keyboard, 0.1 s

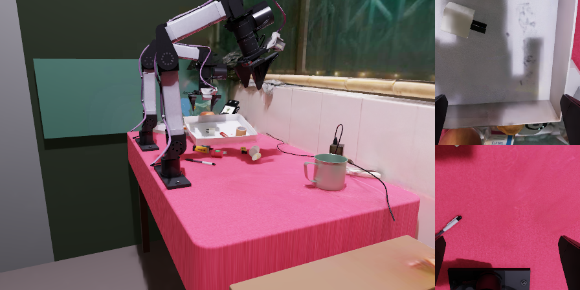R 117 57 1034, 42 89 17, 37 0 -93, 87. L -71 201 1494, -2 100 -3, -96 -3 -26, 86. Camera 357, 0 25 97, 100 0 0

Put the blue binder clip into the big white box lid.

-
